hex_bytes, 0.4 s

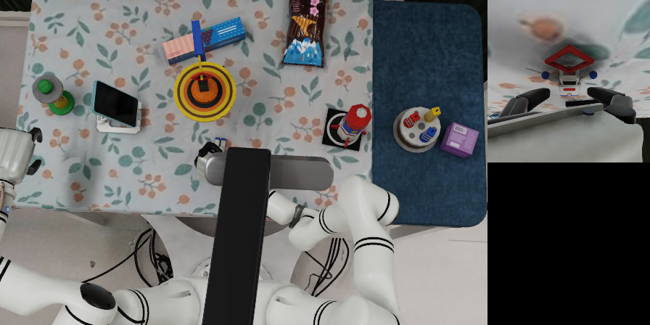R -62 1425 307, 9 70 71, -99 -1 13, 42, tips -4 70 131, -2 134 137, -12 91 82, -30 90 78, -49 95 76. L -447 1266 278, 30 93 21, 11 -26 96, 36, tips 16 68 134, 18 126 141, 22 87 83, 39 88 76, 57 95 71. Camera 1449, 0 98 20, 100 0 0

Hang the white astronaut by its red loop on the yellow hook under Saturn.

7FE7FD88080080080099080080080080080080080080080080080080080080080080080080080080080099D800800800800800800800800800800800800800800800
